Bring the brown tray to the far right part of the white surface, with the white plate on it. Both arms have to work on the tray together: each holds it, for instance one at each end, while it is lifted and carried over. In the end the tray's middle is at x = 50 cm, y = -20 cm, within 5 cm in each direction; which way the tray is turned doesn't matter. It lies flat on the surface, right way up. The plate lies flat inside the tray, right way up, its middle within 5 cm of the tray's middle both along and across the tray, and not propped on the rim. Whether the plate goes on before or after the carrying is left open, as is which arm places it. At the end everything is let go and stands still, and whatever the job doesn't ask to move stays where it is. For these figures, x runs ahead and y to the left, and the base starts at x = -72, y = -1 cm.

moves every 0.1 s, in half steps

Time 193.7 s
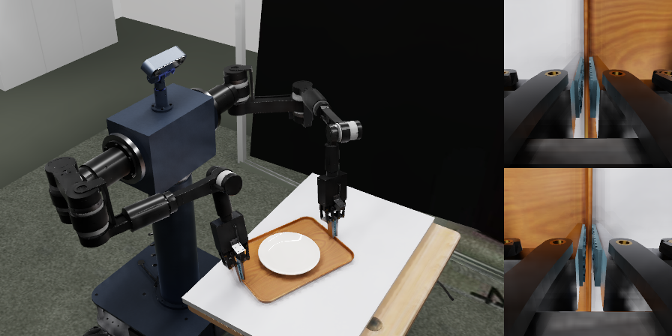C535 R492818561518597485416507446005 L569818612506597476416492446005 E500530

L500500500502502499495
L500500500502502499495
hold
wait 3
R500482500 L502482499
R500464500 L500466500
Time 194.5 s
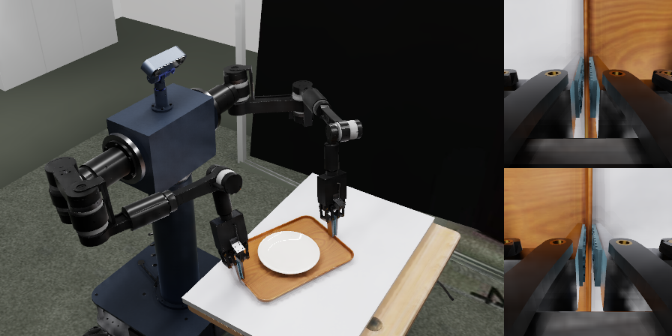C535 R492816562518597485416507446005 L569816612506597477416492446005 E500530

R514454475500494500496 L501456492500496500495
R525452453500490500496 L504452482500490500495
R544470410500480500496 L505472462500480500495
R561492378500472500496 L505492448500474500495
R571500361500470500496 L500500438500470500495
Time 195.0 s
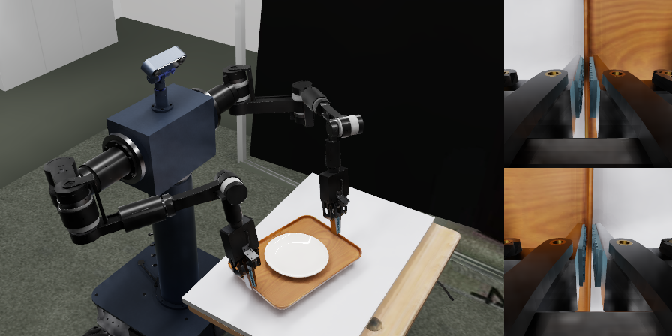C535 R503809541520597488427507432005 L570809603509597478426492433005 E500530

R576500358500470500496 L499500432500468500495
R580500360502468499496 L496500429500468500495
R580502364502470499496 L493500429500468500495
R575504381500474500496 L492504434500472500495
R567506398500478500496 L491506440500476500495
